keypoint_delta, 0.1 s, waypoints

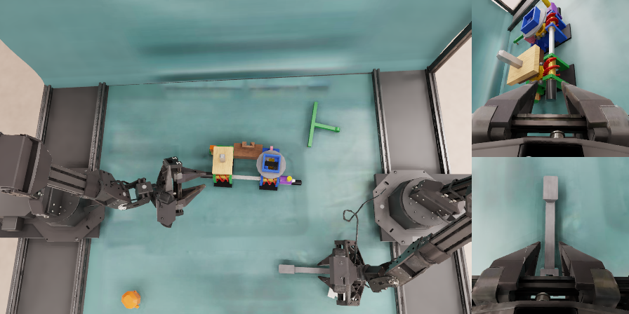R 209 1009 -13, -63 78 1, 5 3 100, 25. L -104 959 217, 88 38 28, -5 66 -75, 33. Camera 1039, -1 96 28, 100 1 0

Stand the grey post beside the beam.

R495507502499499504499500495 L500501499501502498501496504
